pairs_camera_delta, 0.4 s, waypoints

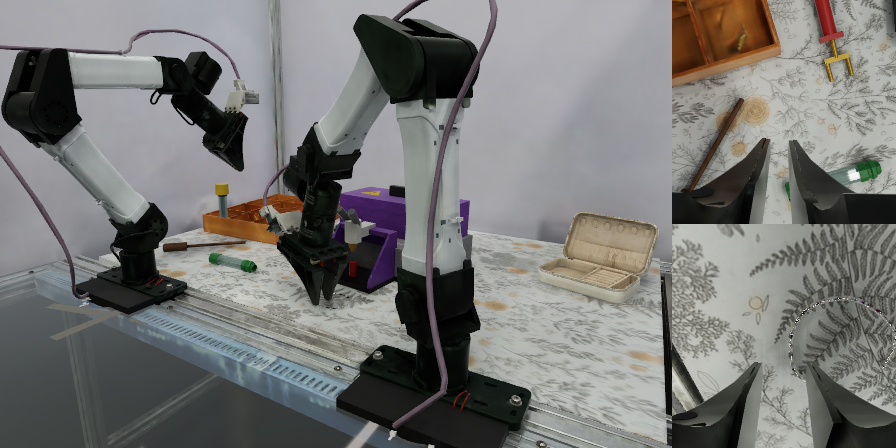R -31 122 799, -19 89 41, 71 -16 68, 27. L -222 -140 1041, 57 50 65, 67 18 -72, 13. Camera 350, -1 -97 -26

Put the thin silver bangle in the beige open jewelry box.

R: position x=+3 y=+12 z=+6 rotation rx=+0.6 ry=+1.8 rz=-0.8 grip=-1 | L: position x=+0 y=+0 z=+0 grip=+1
